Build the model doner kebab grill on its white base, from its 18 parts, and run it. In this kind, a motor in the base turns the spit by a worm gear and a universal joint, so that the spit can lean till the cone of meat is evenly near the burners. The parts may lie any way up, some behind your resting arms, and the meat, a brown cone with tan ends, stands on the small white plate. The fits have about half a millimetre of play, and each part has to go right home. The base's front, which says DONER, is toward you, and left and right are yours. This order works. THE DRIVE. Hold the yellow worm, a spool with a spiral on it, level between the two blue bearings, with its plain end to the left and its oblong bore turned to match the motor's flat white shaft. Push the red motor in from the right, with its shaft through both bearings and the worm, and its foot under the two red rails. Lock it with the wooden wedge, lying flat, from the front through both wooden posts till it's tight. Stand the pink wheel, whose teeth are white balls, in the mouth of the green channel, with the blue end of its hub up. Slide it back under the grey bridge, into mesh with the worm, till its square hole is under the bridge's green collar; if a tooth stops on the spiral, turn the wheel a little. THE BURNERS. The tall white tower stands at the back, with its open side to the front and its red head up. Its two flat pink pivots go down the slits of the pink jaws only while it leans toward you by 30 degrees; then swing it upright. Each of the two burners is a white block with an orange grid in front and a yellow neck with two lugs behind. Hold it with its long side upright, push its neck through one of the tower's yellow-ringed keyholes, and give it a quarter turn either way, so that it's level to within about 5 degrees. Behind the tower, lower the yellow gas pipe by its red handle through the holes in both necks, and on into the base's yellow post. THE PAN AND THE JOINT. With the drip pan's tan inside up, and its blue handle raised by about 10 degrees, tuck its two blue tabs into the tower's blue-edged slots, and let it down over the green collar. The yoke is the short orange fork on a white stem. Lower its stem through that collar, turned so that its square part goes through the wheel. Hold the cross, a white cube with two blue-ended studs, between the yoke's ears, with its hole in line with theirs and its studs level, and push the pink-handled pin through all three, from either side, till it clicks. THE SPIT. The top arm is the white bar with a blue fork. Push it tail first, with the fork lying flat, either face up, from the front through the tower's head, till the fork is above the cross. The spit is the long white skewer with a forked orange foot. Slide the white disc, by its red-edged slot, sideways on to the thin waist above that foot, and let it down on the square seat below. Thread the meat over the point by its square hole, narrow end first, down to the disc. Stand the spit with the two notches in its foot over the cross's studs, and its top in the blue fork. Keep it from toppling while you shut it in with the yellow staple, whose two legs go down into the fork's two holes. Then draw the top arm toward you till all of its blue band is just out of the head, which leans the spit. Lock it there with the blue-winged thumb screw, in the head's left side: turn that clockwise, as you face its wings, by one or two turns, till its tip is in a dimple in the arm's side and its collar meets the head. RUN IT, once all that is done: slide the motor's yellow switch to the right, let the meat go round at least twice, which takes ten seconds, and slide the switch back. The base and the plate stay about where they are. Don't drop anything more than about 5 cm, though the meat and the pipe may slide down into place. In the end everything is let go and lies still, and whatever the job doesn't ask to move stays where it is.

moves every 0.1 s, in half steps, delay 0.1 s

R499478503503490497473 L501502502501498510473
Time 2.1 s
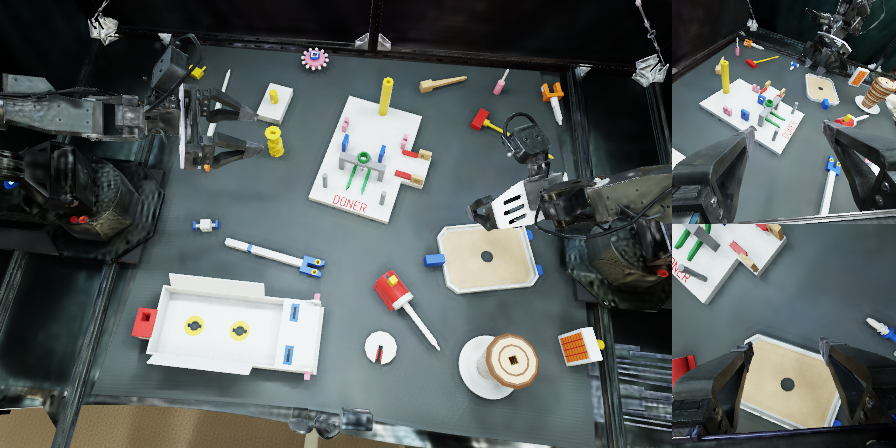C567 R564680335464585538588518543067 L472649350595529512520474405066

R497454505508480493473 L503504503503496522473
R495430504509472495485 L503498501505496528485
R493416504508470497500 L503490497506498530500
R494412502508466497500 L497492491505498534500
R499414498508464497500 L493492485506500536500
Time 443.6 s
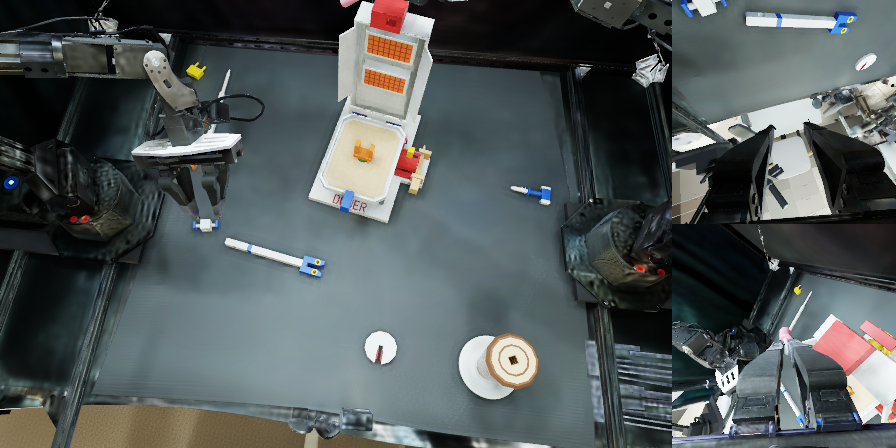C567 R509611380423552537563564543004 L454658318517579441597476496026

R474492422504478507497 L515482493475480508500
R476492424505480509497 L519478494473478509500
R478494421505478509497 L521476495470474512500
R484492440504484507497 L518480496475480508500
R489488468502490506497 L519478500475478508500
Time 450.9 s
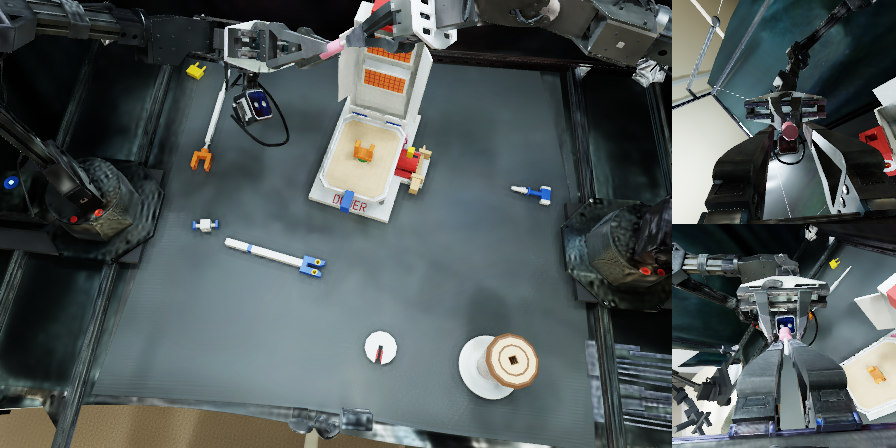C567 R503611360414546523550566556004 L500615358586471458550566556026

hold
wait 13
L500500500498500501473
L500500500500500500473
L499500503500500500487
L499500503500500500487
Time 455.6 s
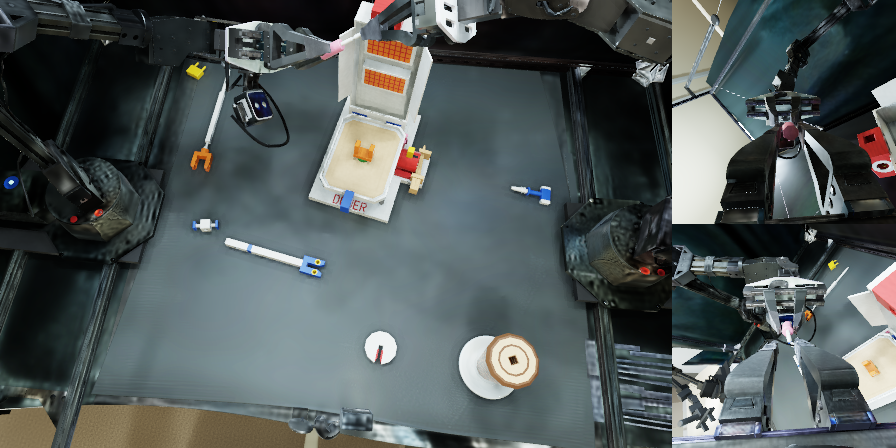C567 R509607359414545523550566556016 L500615359586470458550566556013

R522502497
R528498490499500498500
R525500494
R515508499
R505514503
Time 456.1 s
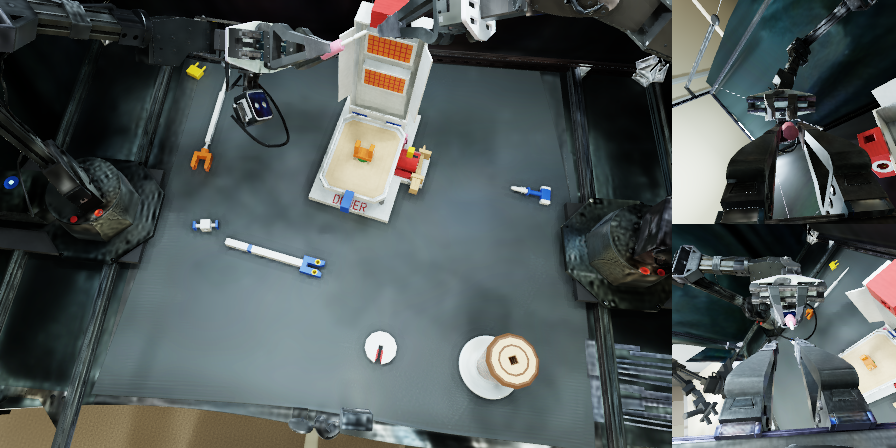C567 R513604357413544523549566556016 L500615359586470458550566556013

R502518506
R504514505
R503516503
R501512504
R501508504
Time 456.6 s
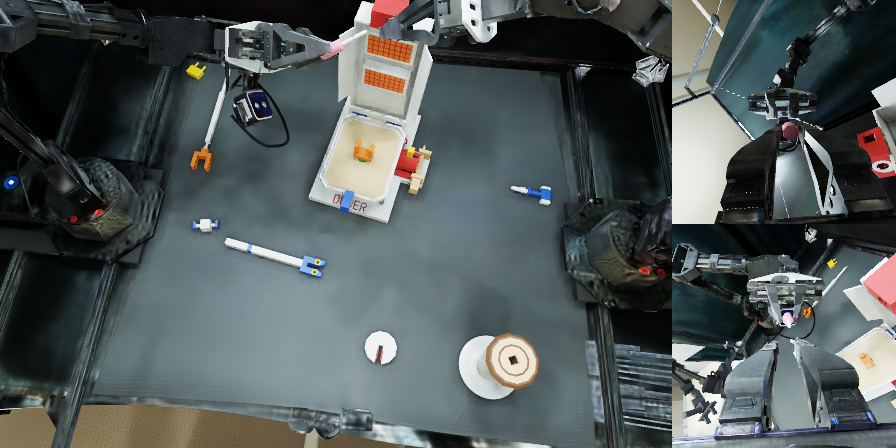C567 R514605357414545523550566556016 L500615359586470458550566556013

R501508502
R499504503
hold
hold
hold
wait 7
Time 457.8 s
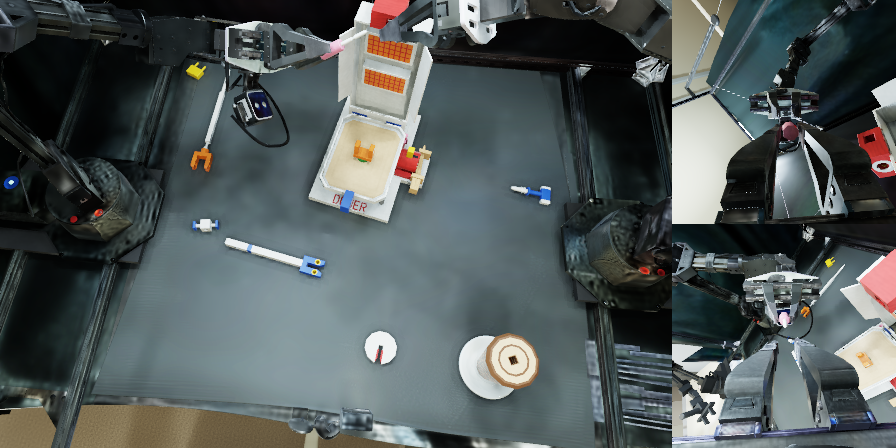C567 R514606357414546523551566556016 L500615359586470458550566556013

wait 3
R501496497
hold
R499498498500498500521 L501520504510496505490
R500498500500500500521 L504542507520494510490
R500496500500500500512 L505562509528492514490
L504574513529490518490
L501584516530488520490
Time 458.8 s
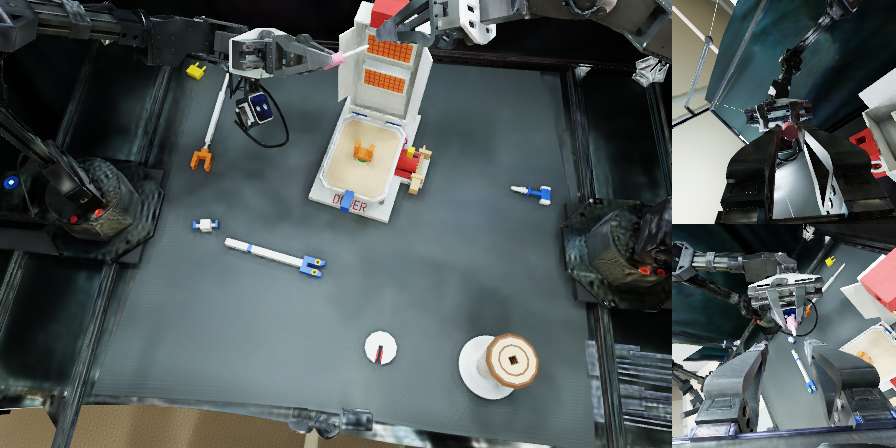C567 R514606357414546523551566556037 L501621358588480457546560566013

L499586517532490521490
L496588518534492520490
L493590517535494522490
L489588518534494520490
L485588520535496522490
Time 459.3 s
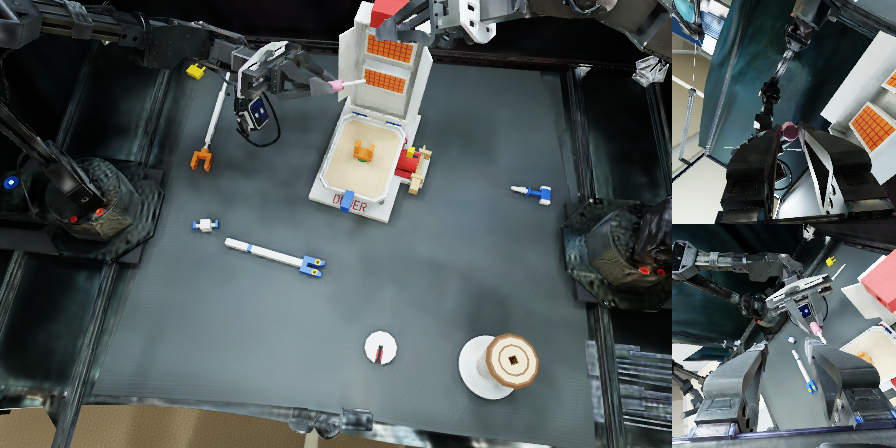C567 R514606357414546523551566555037 L501638361592503460535545582013

L482586521536498520490
L478586522536498520490
L475586521536500520490
L473586520535502522490
L473584520534502520490
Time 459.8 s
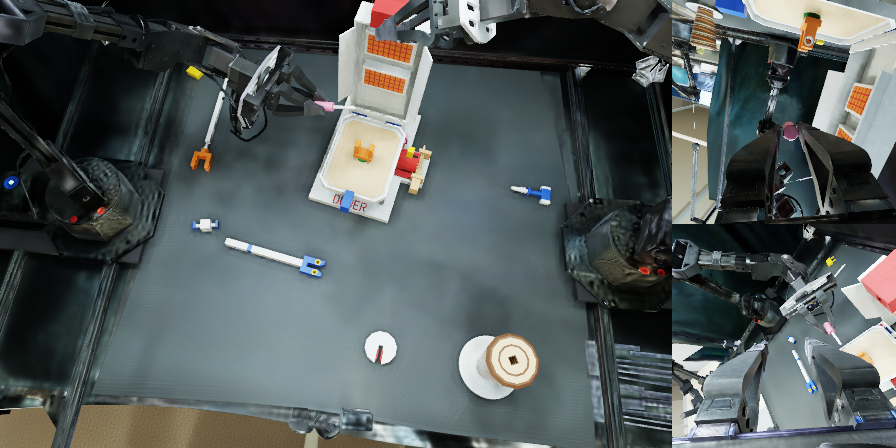C567 R514606357414546523551566555037 L497654364590526464530523593013

L473584520534504520490
L470580518534506518490
L468576519532506519490
L491572509522504514490
L514574497512502511490
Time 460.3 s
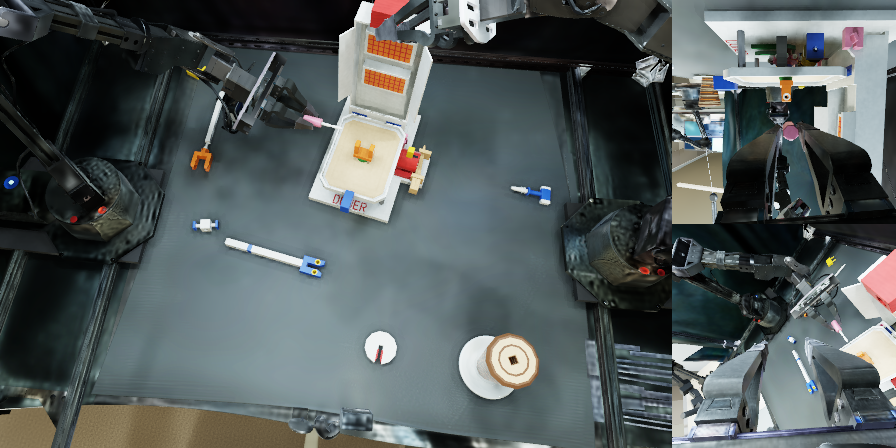C567 R514606357414546523551566555037 L492669368584545470533502595013

R480490479493494504500 L517550494504500507490
R459480461488490508500 L510526492
R458480457488490508500 L504510499
R454478444484488510500 L503506501
R451474434482486510500 L502506499
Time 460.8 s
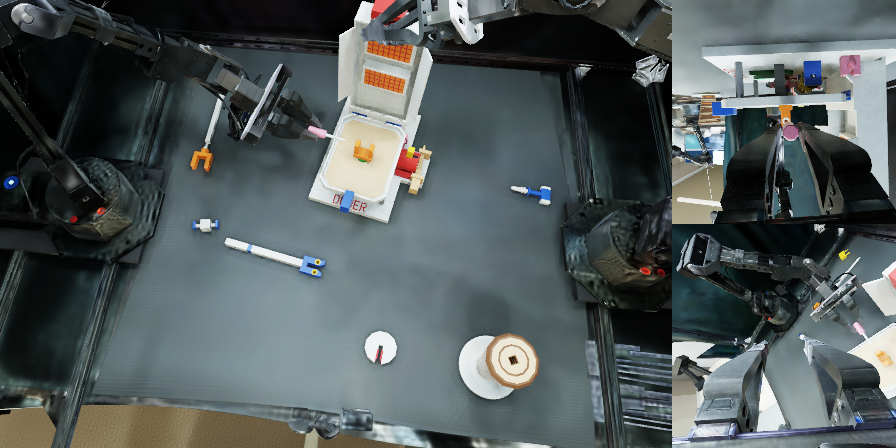C567 R508603353412544517546571553037 L494676367582549472533500595013

R448476433482484508500 L502506499
R449472430482484508500
R450476426480484509500
R451474424480484509500
R452482419481482506500
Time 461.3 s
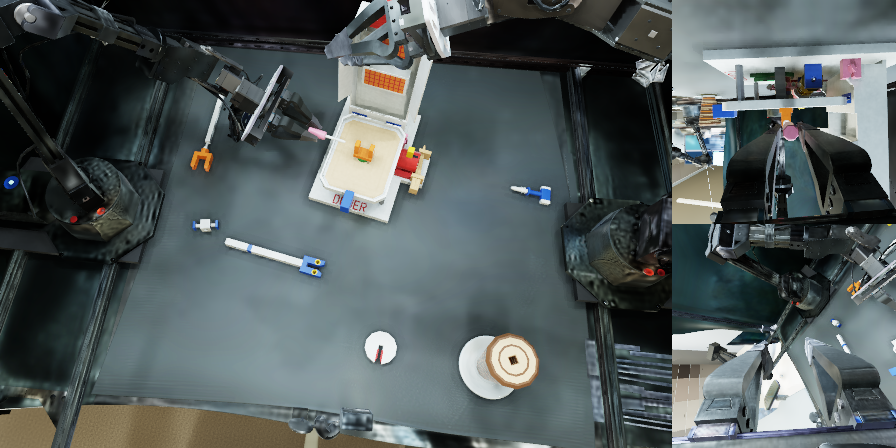C567 R498598341408540503537581546037 L494677367582549471533500595013

R451488417482480504500
R453494417484480503500
R457518428491482499500
R464540436498482494500
R466554442502482493500
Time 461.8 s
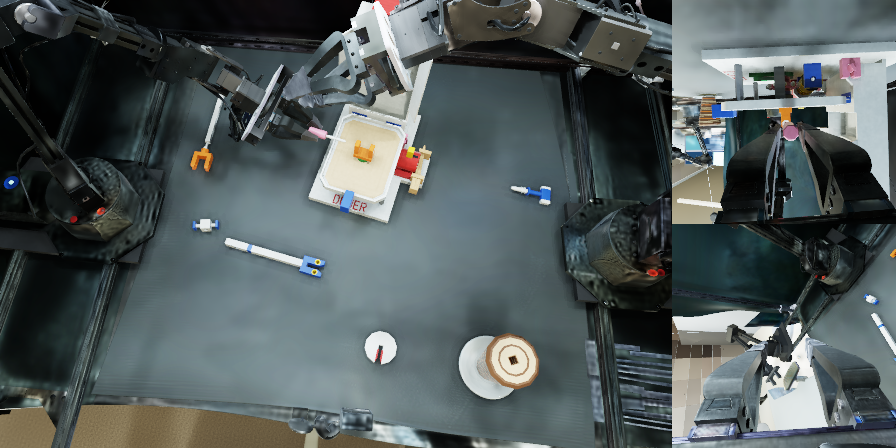C567 R487599326409539488531586540037 L494677367582549472533500594013

R471562451506484492500
R477568457508484491500
R480572460509486489500
R489550472506490492500
R492558471508490491500
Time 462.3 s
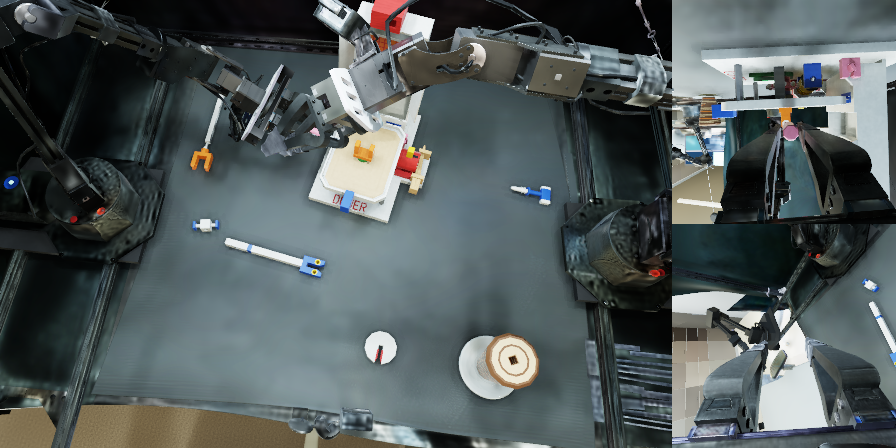C567 R481613319413545481533582546037 L494677367582549472533500594013

R494570468509488491500
R492584465511486488500
R498560469508488491500
R501558470508488491500
R500568468509488491500
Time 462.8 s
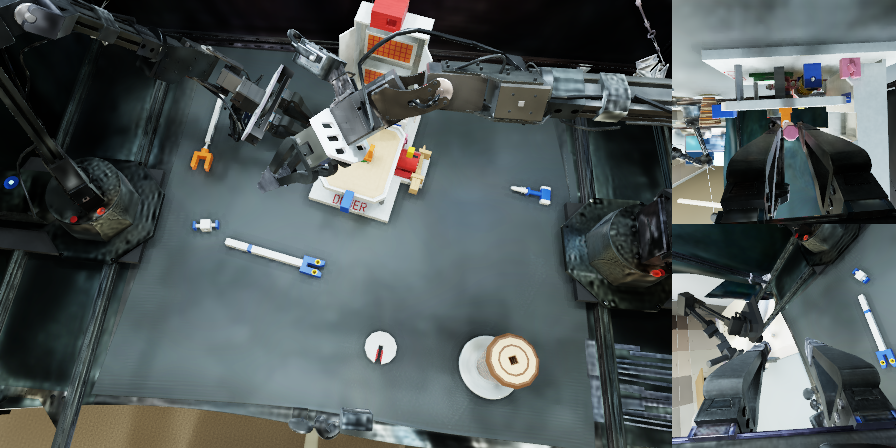C567 R479625315418552478534577554037 L494677367582549472533500594013

R499584465511486488500
R502558468508488491500
R500558475512488492500
R497570480516484492500
R495582479520482491500
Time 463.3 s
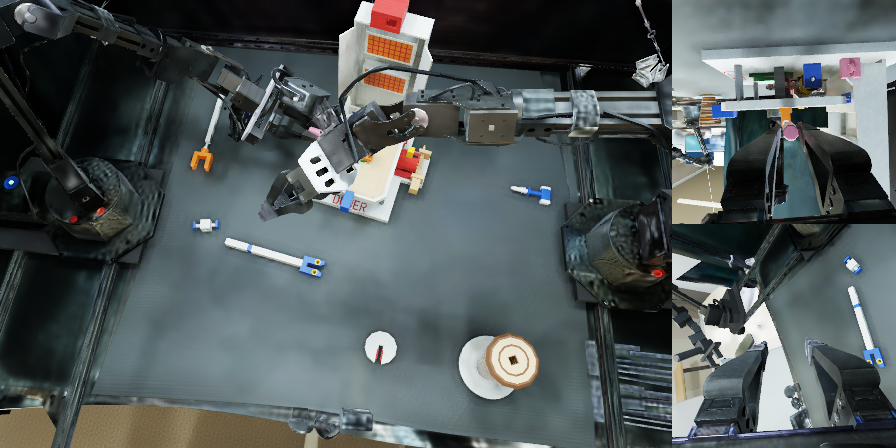C567 R477639312423559476535570562037 L494677367582549472533500594013

R487580492525482494500
R480576503531480498500
R482548504523484501500
R475536515527484504500
R470536525534482506500
